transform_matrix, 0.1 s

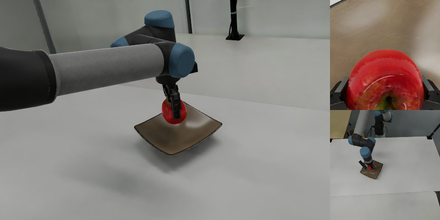R 767 15 126, 0 1 -100, -65 -76 -1, 66. Camera 33 -598 735, 63 56 -53, 58 -80 -15
matrix: 0.757 -0.653 0.001 0.767 -0.653 -0.757 0.006 0.015 -0.003 -0.005 -1.000 0.126; gripper: 0.066

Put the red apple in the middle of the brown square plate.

matrix: 0.757 -0.653 -0.001 0.769 -0.653 -0.757 0.000 0.014 -0.001 0.001 -1.000 0.104; gripper: 0.026
